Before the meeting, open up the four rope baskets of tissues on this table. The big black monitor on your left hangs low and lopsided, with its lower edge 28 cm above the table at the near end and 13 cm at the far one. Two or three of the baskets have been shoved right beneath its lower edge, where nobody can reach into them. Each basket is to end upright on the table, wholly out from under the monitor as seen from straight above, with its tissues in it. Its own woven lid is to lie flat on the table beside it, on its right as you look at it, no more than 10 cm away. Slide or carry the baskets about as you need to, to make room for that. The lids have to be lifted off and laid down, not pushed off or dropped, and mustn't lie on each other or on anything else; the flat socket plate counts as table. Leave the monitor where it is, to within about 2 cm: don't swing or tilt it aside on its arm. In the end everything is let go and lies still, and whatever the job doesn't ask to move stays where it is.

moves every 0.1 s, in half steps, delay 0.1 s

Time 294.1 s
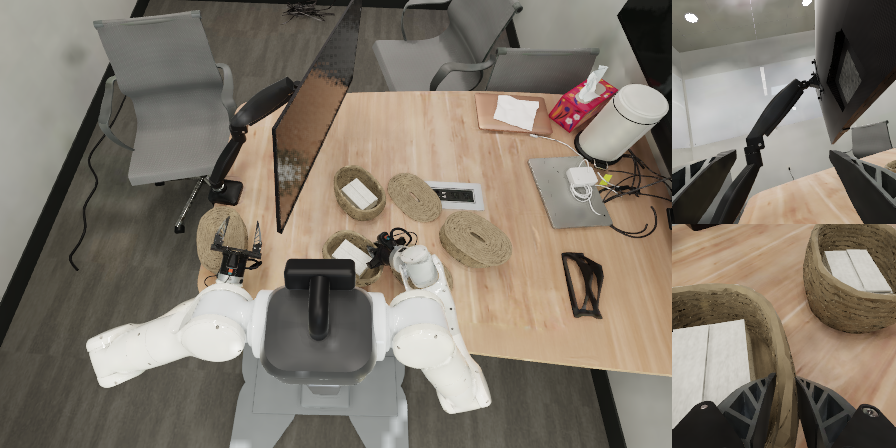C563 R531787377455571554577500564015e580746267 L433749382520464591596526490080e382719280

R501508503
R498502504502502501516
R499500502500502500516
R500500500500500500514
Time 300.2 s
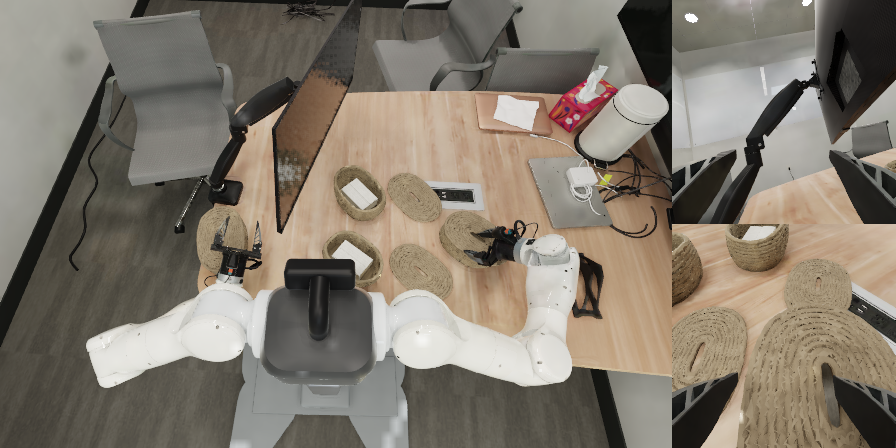C563 R613776377446571546565500576079e611713279 L433749382520464591596526490080e382719280

R497516503
R499516502
R502512501
R500510500e503492503
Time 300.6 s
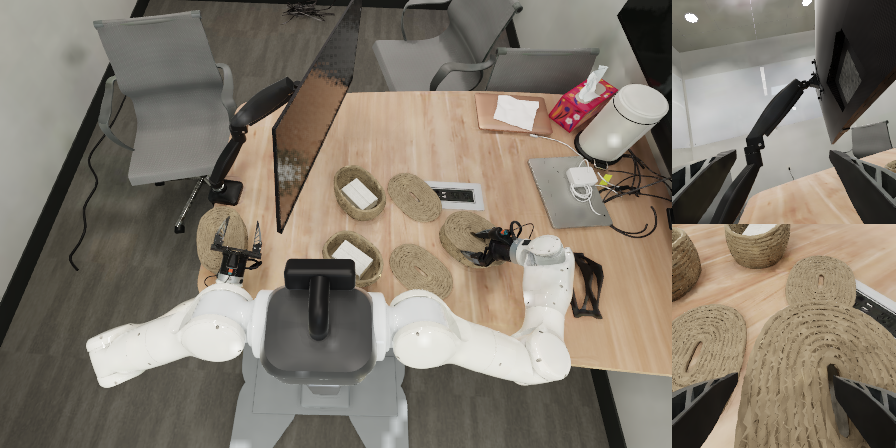C563 R612778377446571546565500576079e611713280 L433749382520464591596526490080e382719280

R500512500e503492503
R501516498
R502512501
R501504503500500500477
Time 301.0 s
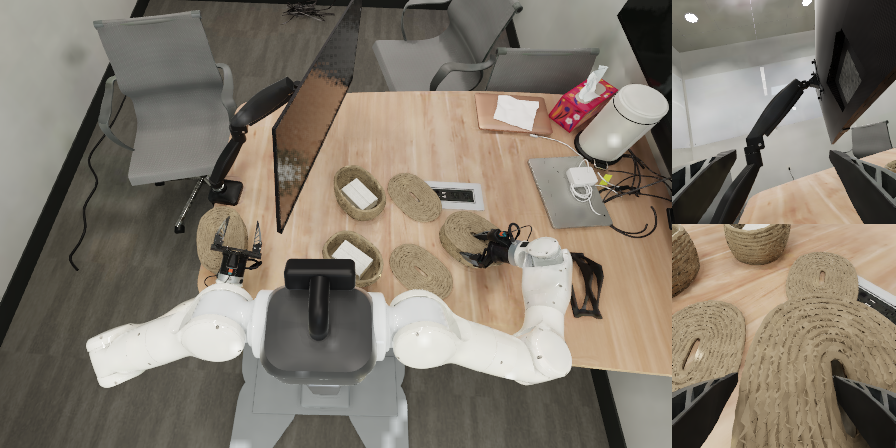C563 R612781377446571546565500576079e611712281 L433749382520464591596526490080e382719280

R502500501500500500477
R502498501500500500486
R502498501500500500487
R500498500500500500487
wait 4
R500484500
R500468500
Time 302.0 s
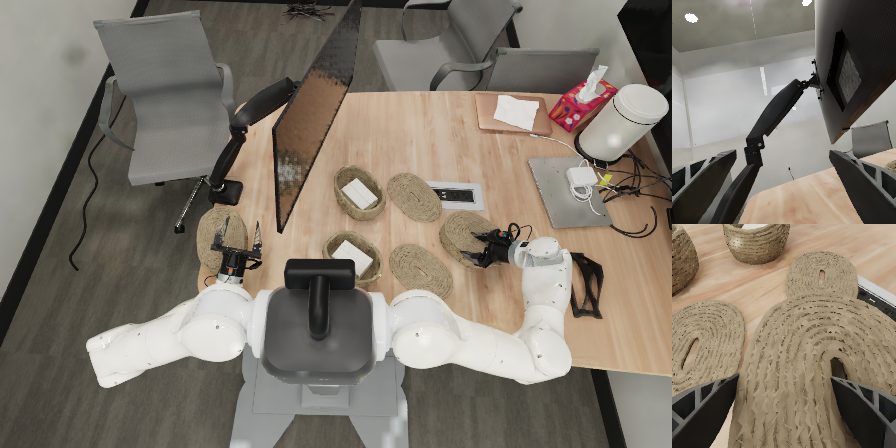C563 R612781377446571546565501576070e611712281 L433749382520464591596526490080e382719280

R517462501504506502490
R531468499505512504490
R552482492504522506490
R566490490506526507490
